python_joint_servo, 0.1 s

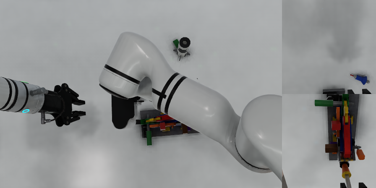R joints 105 124 -133 -22 67 101 -34, 320 -82 157, -1 -48 -88, 100 -1 -1, 25. L joints -84 -65 41 -74 -36 -42 -41, 337 191 139, 3 -49 -87, 100 4 1, 19. Camera 168 60 929, 24 -1 -97, -6 -100 0
right.servo_j([1.827, 2.158, -2.328, -0.387, 1.171, 1.765, -0.589])
right.gripper.move(0.025)
left.servo_j([-1.461, -1.141, 0.711, -1.299, -0.622, -0.737, -0.714])
left.gripper.move(0.019)

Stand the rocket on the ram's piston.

right.servo_j([1.854, 2.087, -2.339, -0.536, 1.159, 1.794, -0.685])
right.gripper.move(0.045)
left.gripper.move(0.018)
